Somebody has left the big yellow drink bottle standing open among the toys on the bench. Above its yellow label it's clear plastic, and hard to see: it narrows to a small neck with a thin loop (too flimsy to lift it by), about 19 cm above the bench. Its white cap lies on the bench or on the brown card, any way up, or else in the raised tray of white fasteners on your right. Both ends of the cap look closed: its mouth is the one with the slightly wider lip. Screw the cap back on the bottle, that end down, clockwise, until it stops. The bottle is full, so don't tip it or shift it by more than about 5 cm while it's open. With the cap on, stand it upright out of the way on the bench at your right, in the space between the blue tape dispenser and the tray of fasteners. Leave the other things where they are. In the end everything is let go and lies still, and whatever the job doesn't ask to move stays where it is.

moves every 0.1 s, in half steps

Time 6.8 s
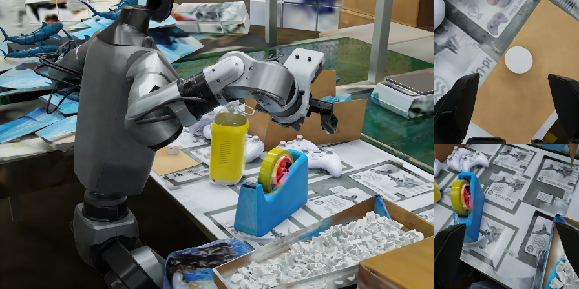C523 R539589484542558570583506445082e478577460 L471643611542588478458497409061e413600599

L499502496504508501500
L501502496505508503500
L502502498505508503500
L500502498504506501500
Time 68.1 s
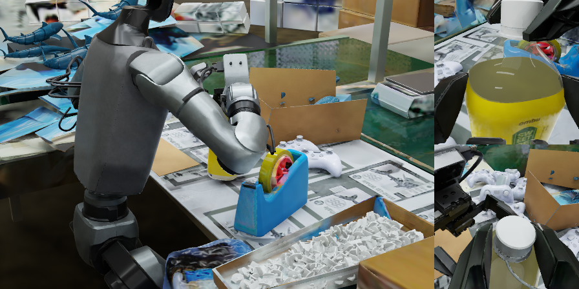C523 R510608577492527596600501508033e512602488 L507618575580513441440499420081e424613598

R504504497 L475482519
R502504498 L476478516497502494500
R502498498 L476474512497500494500
R504490497 L473474511497496494500
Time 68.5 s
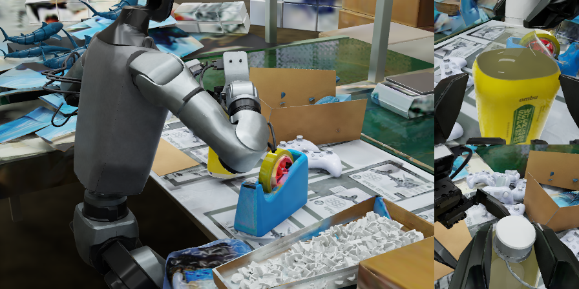C523 R510607578492527596600501508033e513601489 L503617579581514442442499419081e419610598

R504484497495500497490 L473472509499496494500
R504484497493500497490 L473470509499494492500
R505486495493502497490 L473470507499494492500
R507488495494502499490 L475470506499496492500
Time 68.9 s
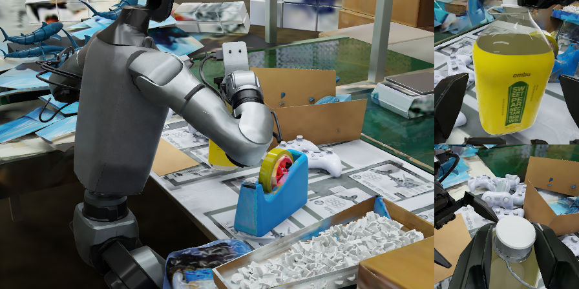C523 R509602578492527596600500509033e515598490 L497615581583514446446499416081e414606595

R507490495494502499490 L479472506499496494500
R508496497494502499490 L485476505497498494500
R510496496493504497490 L484478501497496494500
R510496496493504497490 L484478501497496494500
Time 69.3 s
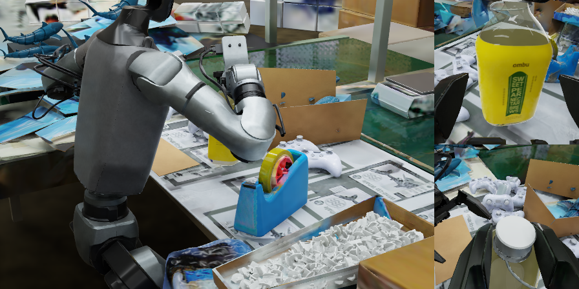C523 R509599578491527596600499509033e517597490 L494613582585513449449500414081e410604593

R511496496493504497490 L484478499497496494500
R512496498494504499490 L486480500497496494500
R512498498494504499490 L486480498497496494500
R512500498494504499490 L487482498499496496500
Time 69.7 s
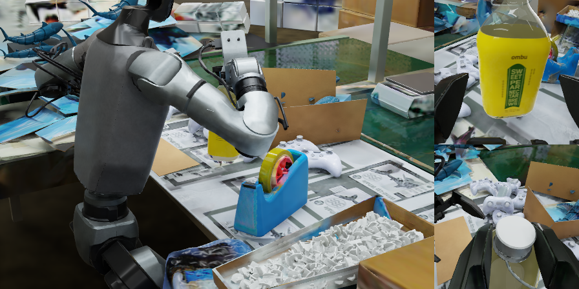C523 R508596578491527596599499510033e518595491 L492611582587513452452500412081e407602590

R515500495494506499490 L487482498499496496500
R516502497493506497490 L490484500497496494500
R516502497493506497490 L490484500497498494500
R516502497494504499490 L492486499e490480500
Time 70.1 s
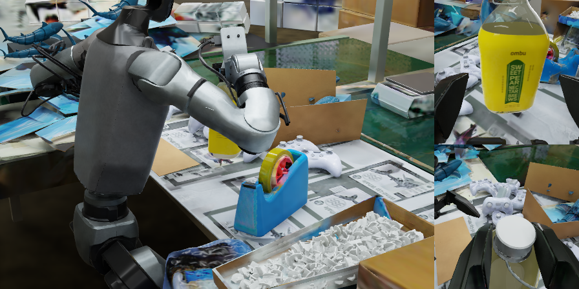C523 R509595578491528596600498510033e519594492 L490610583588513455454500411081e406600588

R516502497494504499490 L491486497497498496500e490478502
R516504497494506499490 L492486499
R518504497496506499490 L494486501495496497500
R518504497496506499490 L494486499
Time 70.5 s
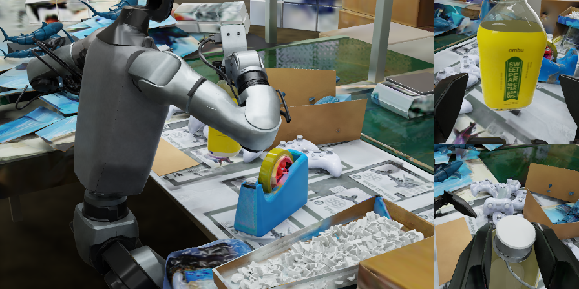C523 R509594578491528596599498510033e519593492 L489609583588513455455500411081e404597588

R516502497495506497490 L492488499497498496500
R516502497493506497490 L492488499
R516502497493506497490 L492488499497496496500
R516504497494506499490 L492488499
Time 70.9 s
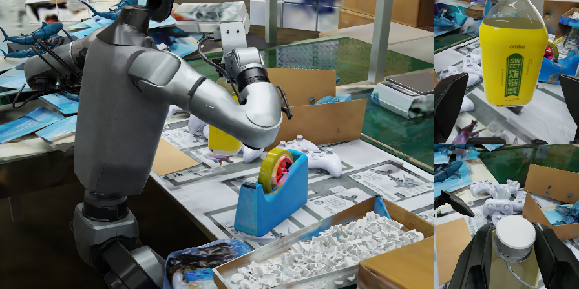C523 R508592578491528596599498510033e520592492 L487608583590513458457500410081e403596586

R518504497494506499490 L492488499e491478497
R518504499496506499490 L494488499497498496500e494478501
R520504499496506499490 L496490499
R520506499496506499490 L498490500497498494500
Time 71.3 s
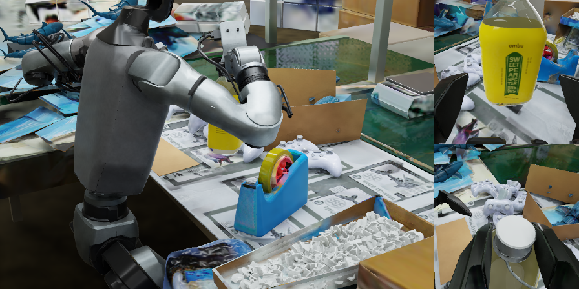C523 R508592578491528595599498510033e520591492 L486607583590513458458501409081e402593586

R520506499496506499490 L500492498
R518508499496506499490 L498494498
R520508499495508497490 L498496498
R516506497496506499490 L500496500
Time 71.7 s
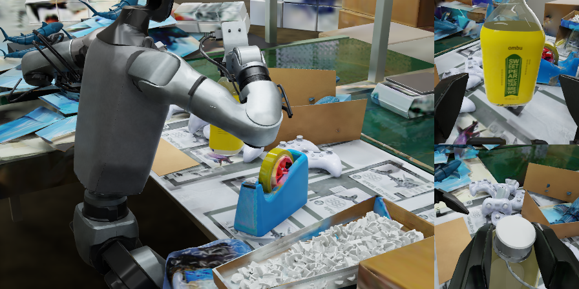C523 R510592577492529595600498509033e520591492 L486607583590511458458501409081e402593586

R510504498
R504502499
hold
hold
R510460478498494498490
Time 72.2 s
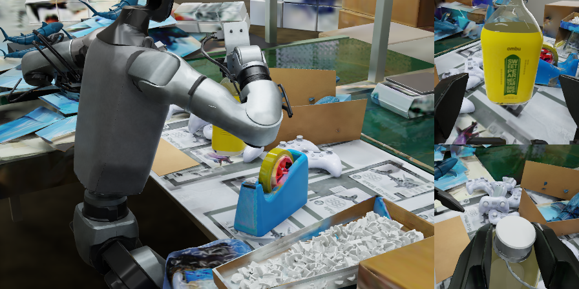C523 R511592577493531595600497508033e520589491 L486607583590510458458501409081e402593586

R521422458498486498490
R542404438500494500490
R555410431503504506490
R559438433503514506490
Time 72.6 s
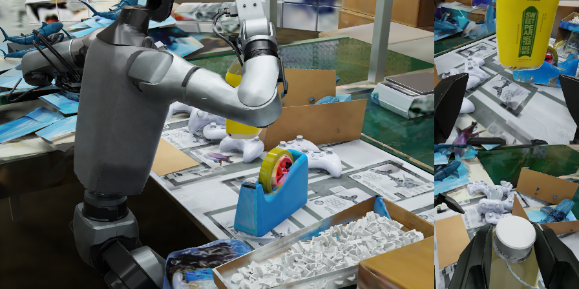C523 R518577567492531595599495510033e518579484 L486607583590510458458501409081e402593586

R565464440501522506490
R565480444501526506490
R546486461501518504490e487504484
R550490461503522504490e487510484
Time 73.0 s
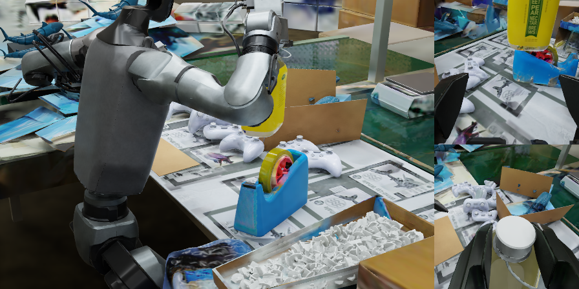C523 R527573558502530595600497499033e513576477 L486607583590510458458501409081e402593586

R558496451500526502490
R572502439498534502490
R576502434498536500490
R568496433502534500490
